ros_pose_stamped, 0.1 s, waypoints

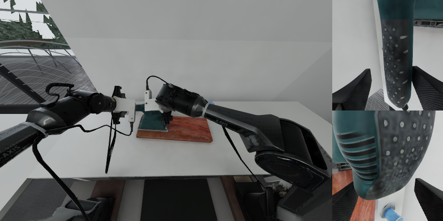R 372 42 176, 57 -1 -82, 82 6 57, 81. L 374 257 195, 68 -2 -73, -73 3 -68, 56. Camera 32 55 526, 68 -3 -73, -2 -100 2
right_pose: {position: {x: 0.3722, y: 0.0422, z: 0.1756}, orientation: {x: 0.654, y: 0.694, z: 0.204, w: 0.221}}
right_gripper: {position: 0.0813}
left_pose: {position: {x: 0.3738, y: 0.2568, z: 0.1954}, orientation: {x: -0.647, y: 0.669, z: -0.262, w: 0.256}}
left_gripper: {position: 0.0564}

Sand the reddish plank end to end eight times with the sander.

right_pose: {position: {x: 0.3623, y: 0.0527, z: 0.1768}, orientation: {x: 0.697, y: 0.659, z: 0.219, w: 0.181}}
right_gripper: {position: 0.0817}
left_pose: {position: {x: 0.3693, y: 0.2645, z: 0.1886}, orientation: {x: -0.655, y: 0.669, z: -0.245, w: 0.253}}
